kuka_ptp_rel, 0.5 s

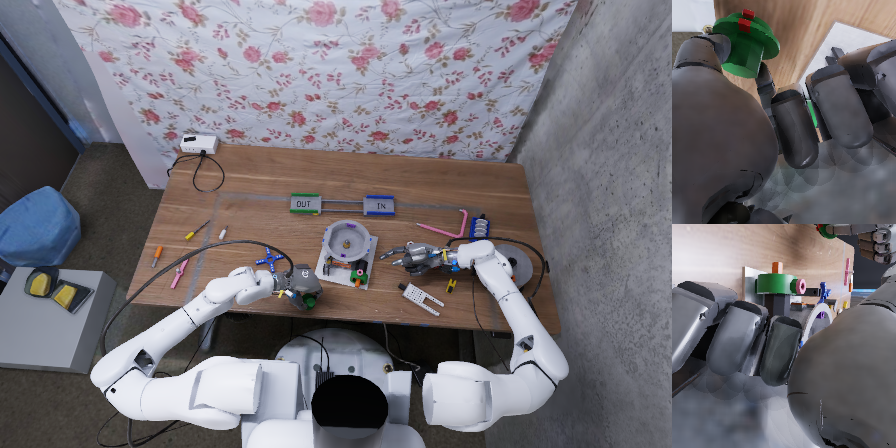R joints -41 -62 -27 -95 42 -19 57, 431 -149 145, -58 81 -14, -53 -24 81, 94, tips -72 -112 227, -73 -228 226, -21 -142 134, -1 -145 130, 17 -145 120. L joints 65 68 17 -132 34 -17 -29, 318 104 76, -3 10 -99, 76 -64 -9, 25, tips -75 151 215, -76 188 216, -35 150 115, -15 151 116, 7 157 113. Camera -93 26 1264, 51 0 -86, 5 -100 2

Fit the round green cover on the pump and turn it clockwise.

R: GRIP(94.0)
L: PTP_REL {A1 -14.01, A2 -10.69, A3 15.82, A4 -9.66, A5 15.52, A6 1.37, A7 -23.34}
L: GRIP(0.0)
